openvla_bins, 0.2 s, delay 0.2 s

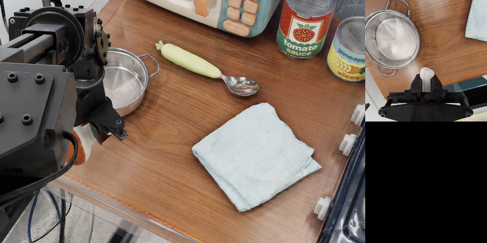R -96 5 635, 0 56 83, 71 58 -39, 19. Camera 597, 0 -54 -84

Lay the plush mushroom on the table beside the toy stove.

146 132 120 131 138 142 67
